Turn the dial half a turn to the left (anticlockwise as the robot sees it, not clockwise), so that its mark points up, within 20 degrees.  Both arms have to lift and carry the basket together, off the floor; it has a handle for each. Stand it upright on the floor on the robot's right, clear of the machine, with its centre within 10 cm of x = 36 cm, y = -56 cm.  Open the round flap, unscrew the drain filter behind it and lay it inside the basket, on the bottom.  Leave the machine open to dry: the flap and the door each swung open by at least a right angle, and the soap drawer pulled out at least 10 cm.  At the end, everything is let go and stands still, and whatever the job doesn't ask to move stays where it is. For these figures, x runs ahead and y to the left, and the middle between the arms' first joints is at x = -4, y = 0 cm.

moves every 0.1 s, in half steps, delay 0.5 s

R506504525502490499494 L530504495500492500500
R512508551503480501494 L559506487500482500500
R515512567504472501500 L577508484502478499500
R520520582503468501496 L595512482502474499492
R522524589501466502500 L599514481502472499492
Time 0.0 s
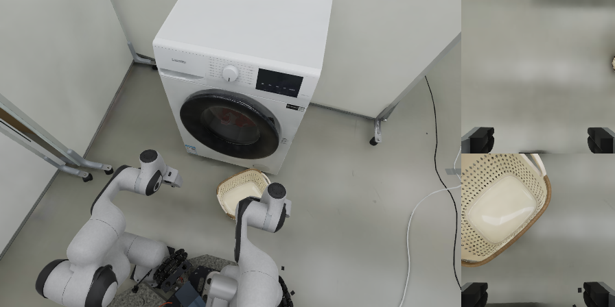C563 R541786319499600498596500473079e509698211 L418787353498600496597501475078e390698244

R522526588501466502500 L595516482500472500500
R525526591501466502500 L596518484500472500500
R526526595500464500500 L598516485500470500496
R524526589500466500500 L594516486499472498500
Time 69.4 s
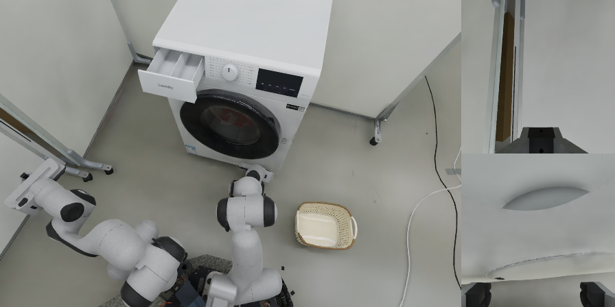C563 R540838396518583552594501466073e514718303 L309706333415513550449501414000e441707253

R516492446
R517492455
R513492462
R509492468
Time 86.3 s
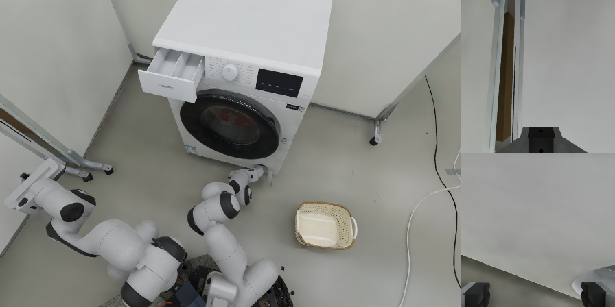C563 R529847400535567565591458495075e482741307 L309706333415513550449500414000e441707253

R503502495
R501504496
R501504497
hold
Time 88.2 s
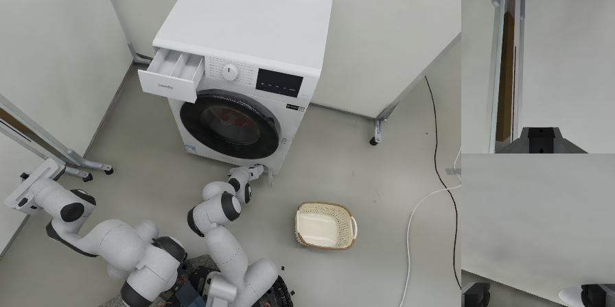C563 R529841402534567566591459494075e483736305 L309706333415513550449500414000e441707253

R501518510
R501522508
R502526508
R504530505
R504532505
R502528508e492534513
R503522510e494530513
R504516511506500500500
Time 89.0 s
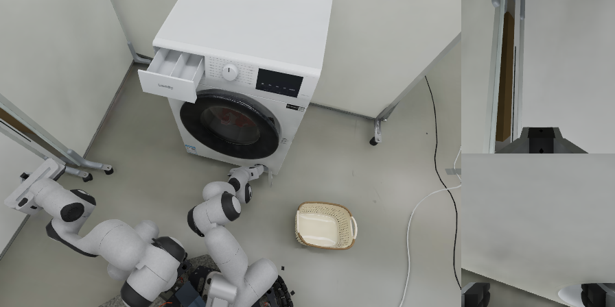C563 R529841401534568565591459495075e483736305 L309706333415513550449500414000e441707253

R506510513506502500500
R506508513508500499500
R504508513508500498500
R504506513506500498500
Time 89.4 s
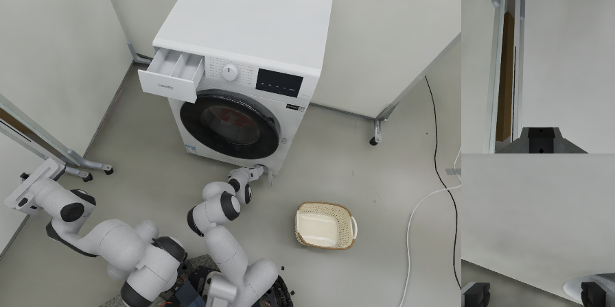C563 R529844400534569564591458496075e483737306 L309706333415513550449500414000e441707253

R504506511
R501504508
R499500504
hold
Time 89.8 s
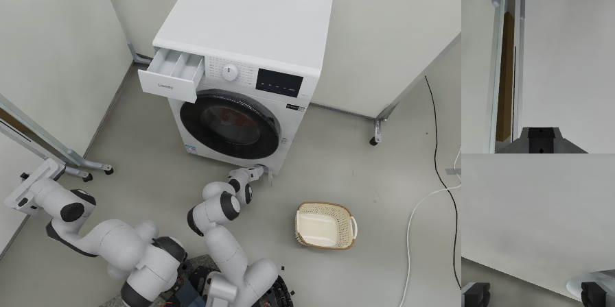C563 R529845400534569564591459495075e482738306 L309706333415513550449500414000e441707253

hold
R499496498
R499496498
hold
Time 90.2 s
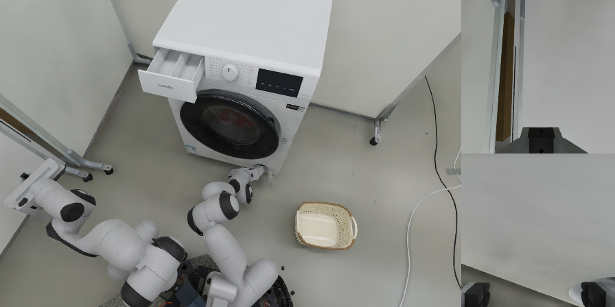C563 R530846402535567566591458495075e482740307 L309706333415513550449500414000e441707253

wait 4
R495496485
R491494473
R492490463502500499500
R492484456503502497500
R506476460507504489494
R519468467512506484494
R527462474515506476487
R536464480516504472487
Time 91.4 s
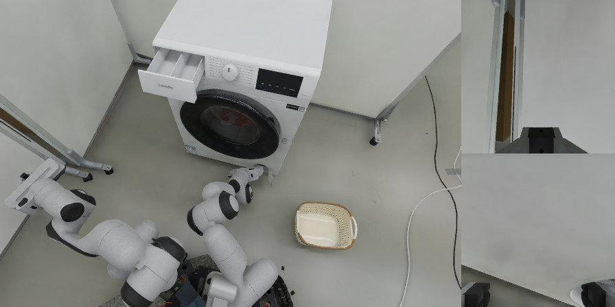C563 R529846402535567566591458495075e481741307 L309706333415513550449500414000e441707253

R541468485517504467487
R542472487519504467487e425584476
R543472490518504465487e425594476
R541474491519504467487
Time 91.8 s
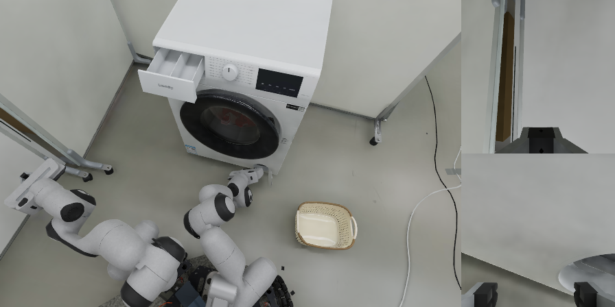C563 R530842398538563568589455492064e477740304 L309706333415513550449500414000e441707253

R535482499516504472487
R530490507514502479487
R524498517510502484487e468578493
R521504525507502489495e479570499
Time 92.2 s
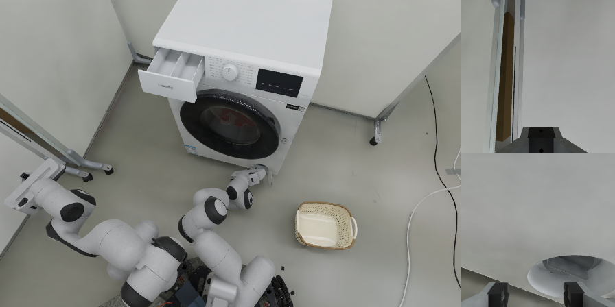C563 R535836396546552571583446486036e470745301 L309706333415513550449500414000e441707253

R516508524504500492491
R512514524
R511518522
R512516517e492540501
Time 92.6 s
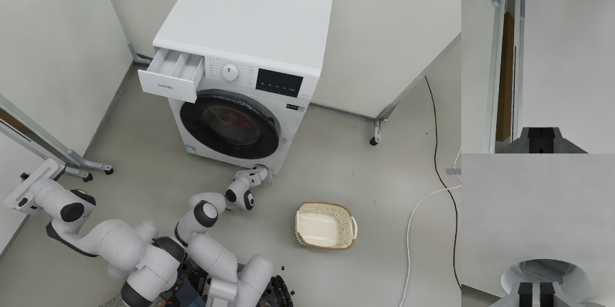C563 R539832396553542574576438481010e464754299 L309706333415513550449500414000e441707253

R514518518e494540502
R517518520
R515518514
R510516511
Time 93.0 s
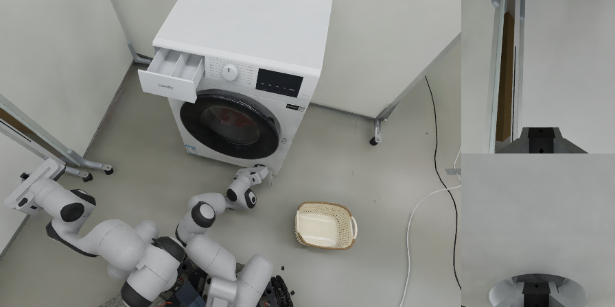C563 R540831399553538576574436479000e462759299 L309706333415513550449500414000e441707253

R507516508
R506514506
R506514506
R506514506
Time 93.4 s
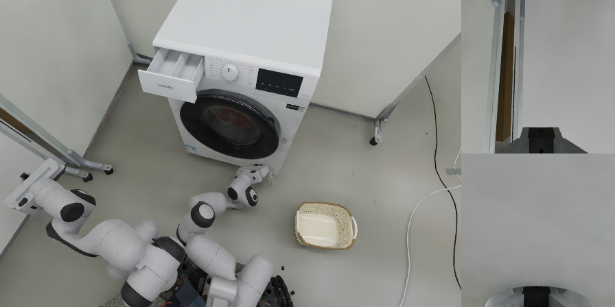C563 R541832401553538576575437480000e462761300 L309706333415513550449500414000e441707253

R506512504
R505508503
R503506501
hold
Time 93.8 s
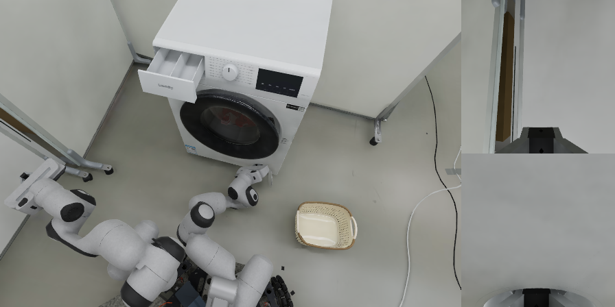C563 R542832402553538576574436480000e462762300 L309706333415513550449500414000e441707253

hold
R501498496
R501498496
R501498496
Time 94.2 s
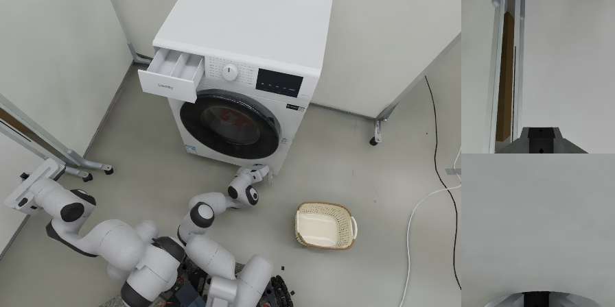C563 R542833403554538575574436480000e462764300 L309706333415513550449500414000e441707253

R501498496
R501498496
R501498496
R501498496
R501504496
R501508496
R499514496
R499518498
R499522496
R497526497e492532496
R499530496e492536496
R499530496
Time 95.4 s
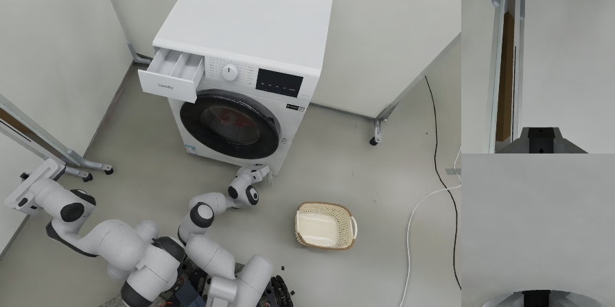C563 R543834402555538575573435480000e462765300 L309706333415513550449500414000e441707253

R504522499
R504514501
R503508503
R499504504
R500502506
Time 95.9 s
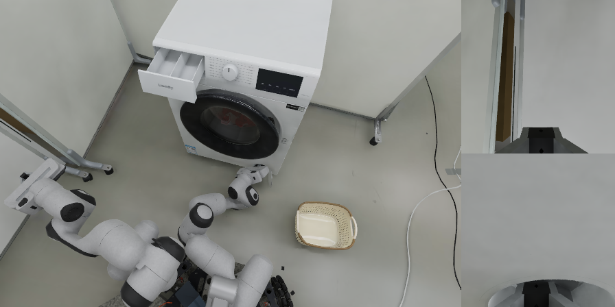C563 R542836402554539574574436480000e461767300 L309706333415513550449500414000e441707253

R498502507
R499504504
R499504504
R499504504
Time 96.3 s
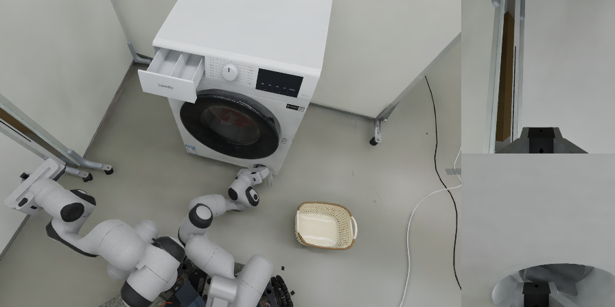C563 R543838401555539574574436479000e461769299 L309706333415513550449500414000e441707253

R499502504
R499502504
R499502504
R499502504
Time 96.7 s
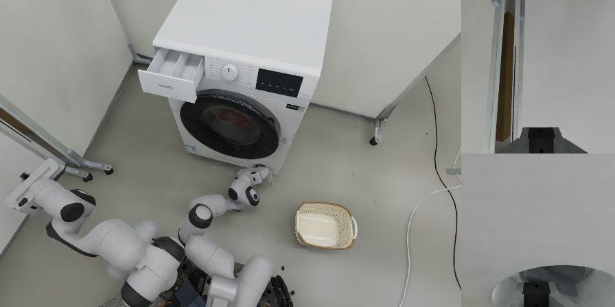C563 R543838401555539574574435480000e461770299 L309706333415513550449500414000e441707253

R499502504
R499502504
R499502504
R499502504
R499498496
R497496490
R496490487497504499500
R494486483492506496500
R496478482484514490500
R496470482476520485500
R496464482469524481500
R498460482465526478500
R501470483474518483500
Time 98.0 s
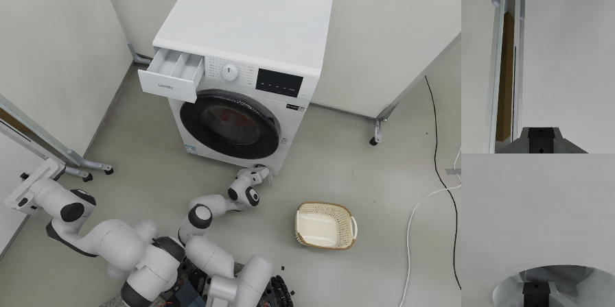C563 R543838401555539574573435479000e460770298 L309706333415513550449500414000e441707253

R503484484482510489500
R511496490489504493500
R514498498492502496500
R515500501492502496500
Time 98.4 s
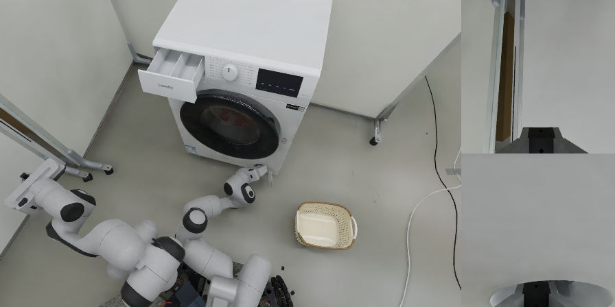C563 R542836401564542564567429479000e456769294 L309706333415513550449500414000e441707253

R514500506493502498500
R512500505493500498500
R512500505
R509500503
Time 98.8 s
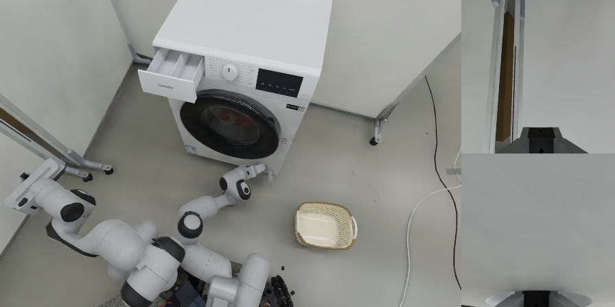C563 R541833401569543558563425481000e453768290 L309706333415513550449500414000e441707253

R509502503
R509504503
R509504503
R509504501
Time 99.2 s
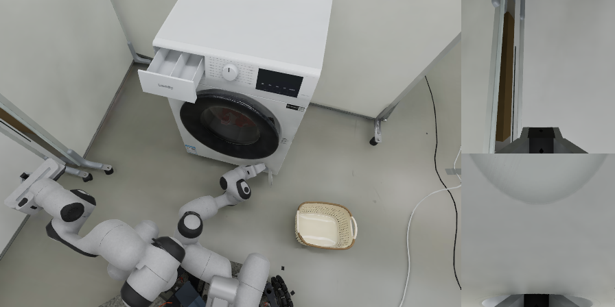C563 R542833401570543557562424481000e453769290 L309706333415513550449500414000e441707253

R507504502
R507502502
R506502500
R506502500
R506502500
R506502500
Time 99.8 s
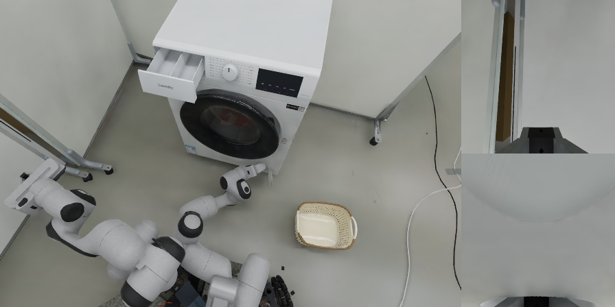C563 R542833401570543557561423481000e453770291 L309706333415513550449500414000e441707253

R504500501
hold
hold
hold
hold
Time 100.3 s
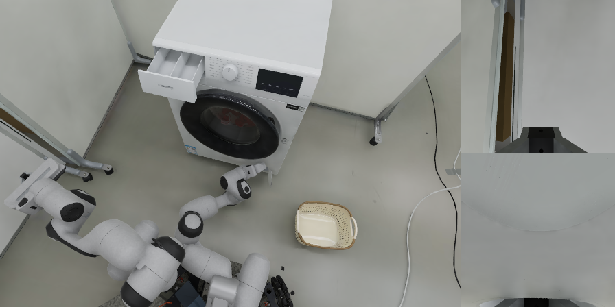C563 R543834402570543557561423482000e454770291 L309706333415513550449500414000e441707253

hold
hold
hold
hold
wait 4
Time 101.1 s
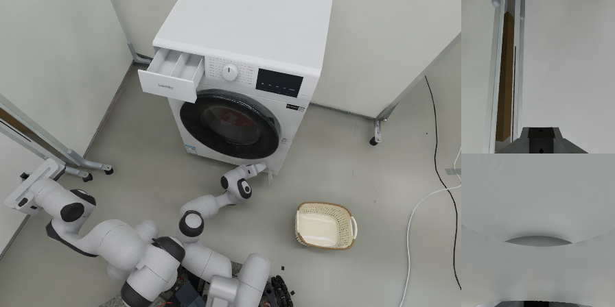C563 R543834402570543556561423483000e454770292 L309706333415513550449500414000e441707253

hold
R499500498
R499504496
R499508496
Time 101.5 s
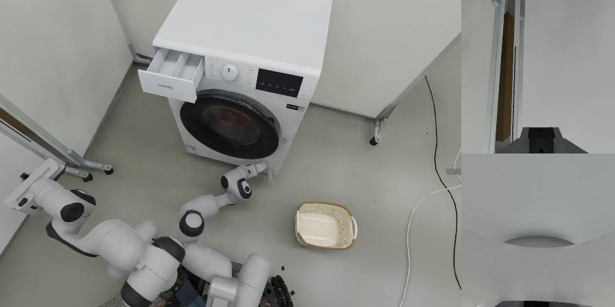C563 R543834402570544556561423483000e454769292 L309706333415513550449500414000e441707253

R500510494
R500514494
R499518492
R499522492
R499524490
R499524490
R499524490
R499524490
R499524490
R499522492
R500516494
hold
R503490501506500498500
R501486504506500498500
R499488503
R499488503
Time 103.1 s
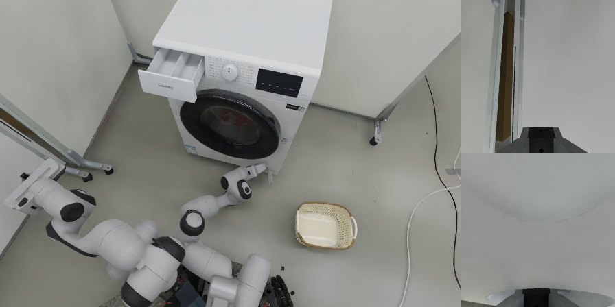C563 R543838401570546555562423484000e454770292 L309706333415513550449500414000e441707253

R498490501
R498492501
R498492501
R500492500
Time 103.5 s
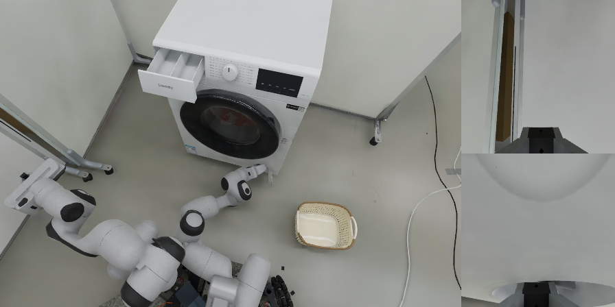C563 R543839400570545556562423484000e454771292 L309706333415513550449500414000e441707253

R499494498
R499494498
R499496498
hold
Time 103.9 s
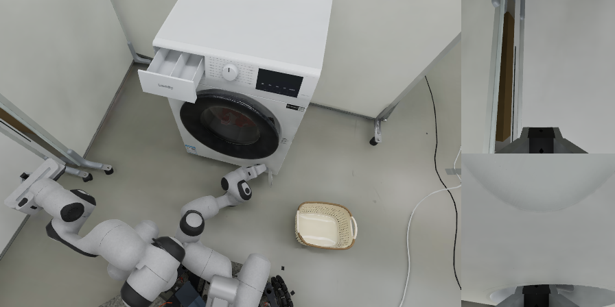C563 R543838401570544556562424483000e454771292 L309706333415513550449500414000e441707253

hold
R503506495
R503508495
R503508495
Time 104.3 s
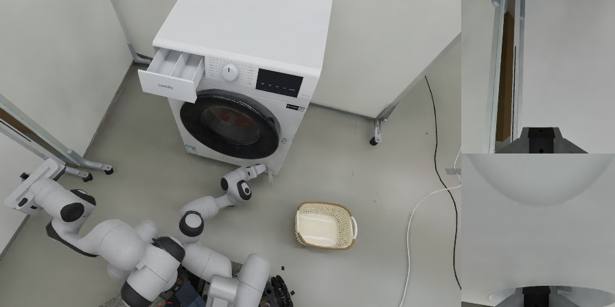C563 R543837401570543557562423483000e454772291 L309706333415513550449500414000e441707253

R501506491
R500506485
R498500486
R494494489
R491488492
R490480495
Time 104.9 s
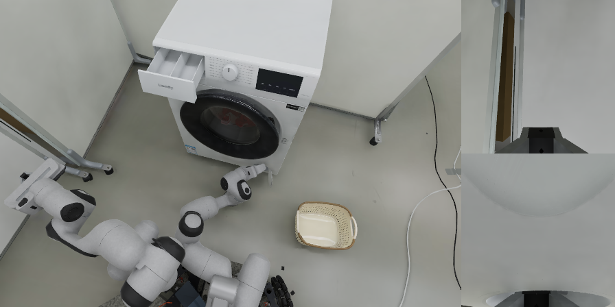C563 R543836401570543557561423482000e454772291 L309706333415513550449500414000e441707253

R491482497
R491486497
R494494500
R495496504
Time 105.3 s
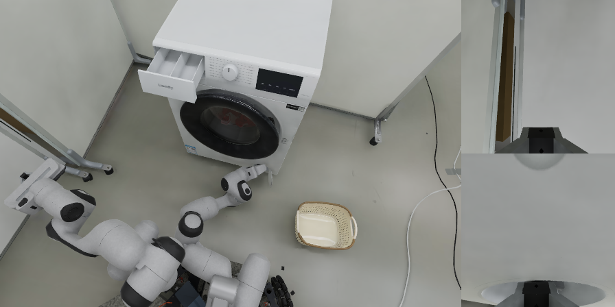C563 R544836400571543556561423482000e453772291 L309706333415513550449500414000e441707253

R497498509
R498498513
R498498513
R498500513
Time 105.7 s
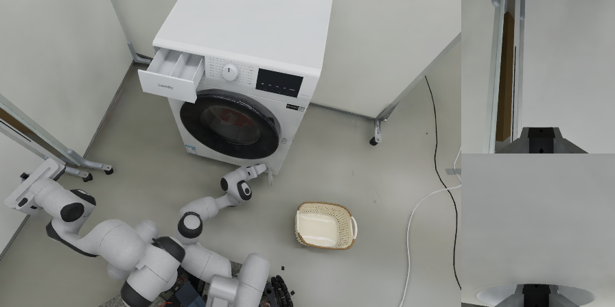C563 R543834400571542557560422482000e453771290 L309706333415513550449500414000e441707253

R497504511
R499506511
R501508510
R501510510
R501510510
R499510511
R499510509
R499510509
R499510509
R497508505
R499506503
hold
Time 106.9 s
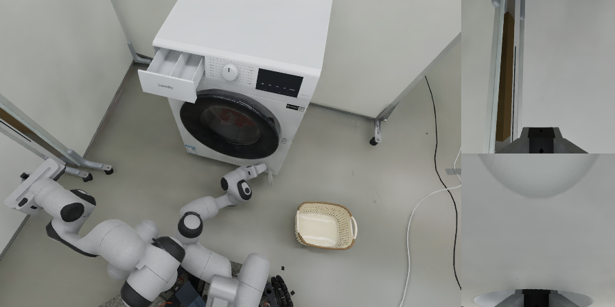C563 R544834401571541557560422481000e453771291 L309706333415513550449500414000e441707253

hold
hold
hold
hold
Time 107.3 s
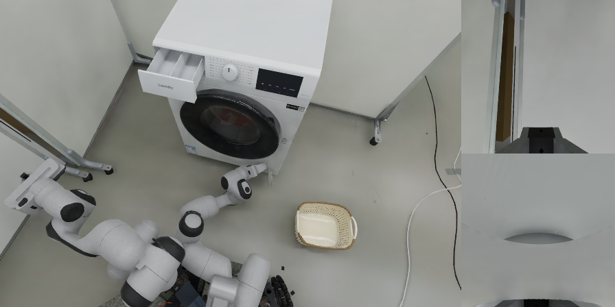C563 R544835402571542556561423481000e454771292 L309706333415513550449500414000e441707253

hold
hold
hold
hold
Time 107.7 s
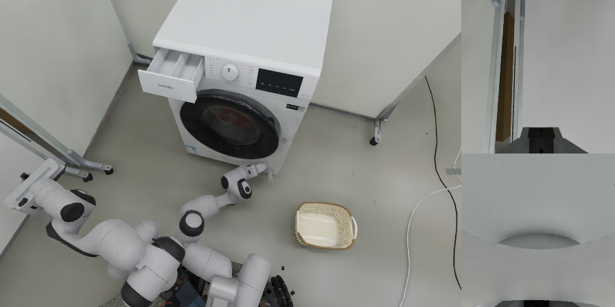C563 R544835402571543556561423482000e454770292 L309706333415513550449500414000e441707253

hold
R497506499
R499508498
R501512497
R503514497
R505516496
R509512495
R514502498
R516498499
